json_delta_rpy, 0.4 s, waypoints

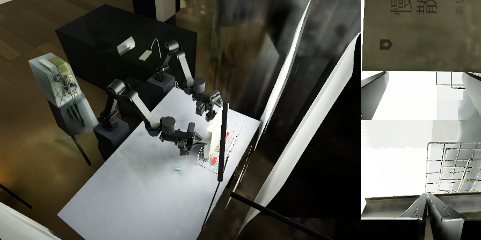R 560 -170 169, 93 35 -8, -8 -1 -100, 1. L 555 11 184, 95 -31 1, 1 1 -100, 86. Camera 787 -735 1033, -35 54 -76, 84 53 0

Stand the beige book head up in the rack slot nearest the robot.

{"right": {"position": {"x": -0.1, "y": -8.0, "z": 0.4}, "rotation": {"roll": 0.0, "pitch": 0.3, "yaw": 0.2}, "grip": 0.19}, "left": {"position": {"x": -1.6, "y": 7.3, "z": -2.8}, "rotation": {"roll": 0.5, "pitch": 0.7, "yaw": -0.1}, "grip": 0.99}}
